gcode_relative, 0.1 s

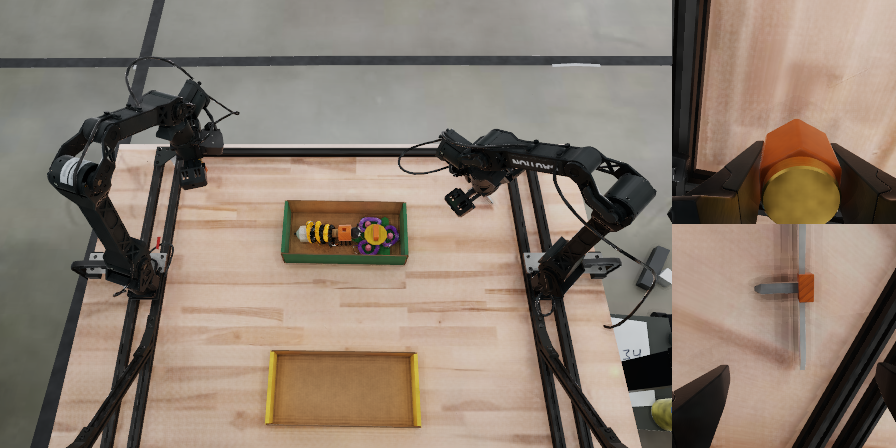R 223 -344 66, 20 -32 -93, 49 -79 38, 79. L 297 369 59, 0 0 -100, -98 -22 0, 34. Camera -301 6 1047, 41 1 -91, 0 -100 -1

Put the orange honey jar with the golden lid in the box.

T1 G91 G1 X0.0 Y0.0 Z0.0 A0.0 B0.0 C0.0 S80.4
T2 G91 G1 X2.4 Y-12.2 Z2.1 A0.0 B0.1 C-3.2 S0.0
